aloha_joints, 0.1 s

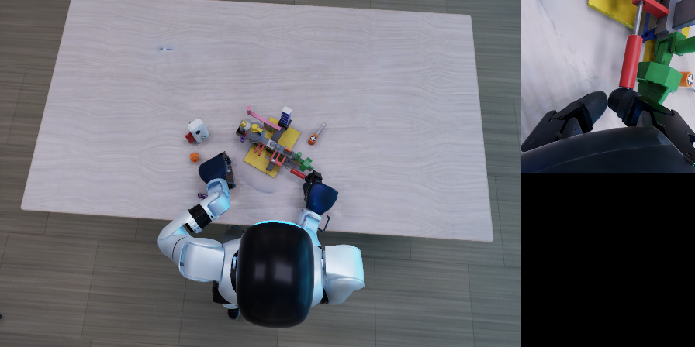R joints 8 -5 29 -8 -63 40 -41, 231 -119 32, 52 21 -83, 85 -24 47, 0, tips -14 87 123, -12 93 121, -51 51 54. L joints -21 38 -42 -16 0 67 31, 259 131 15, 8 -34 -94, 97 23 0, 62, tips 8 46 128, 7 118 135, 43 43 56. Camera 31 27 996, 23 1 -97, 3 -100 0
[-0.372, 0.658, -0.733, -0.278, -0.002, 1.164, 0.548, 0.65, 0.008, 0.046, 0.128, 0.007, 0.118, 0.135, 0.043, 0.043, 0.056, 0.136, -0.082, 0.513, -0.140, -1.092, 0.700, -0.710, 0.00, -0.014, 0.087, 0.123, -0.012, 0.093, 0.121, -0.051, 0.051, 0.054]

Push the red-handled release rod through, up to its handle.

[-0.365, 0.716, -0.706, -0.391, -0.013, 1.232, 0.515, 0.73, 0.008, 0.046, 0.128, 0.007, 0.118, 0.135, 0.043, 0.043, 0.056, 0.136, -0.082, 0.513, -0.140, -1.092, 0.700, -0.710, 0.00, -0.014, 0.088, 0.122, -0.012, 0.094, 0.122, -0.051, 0.051, 0.053]
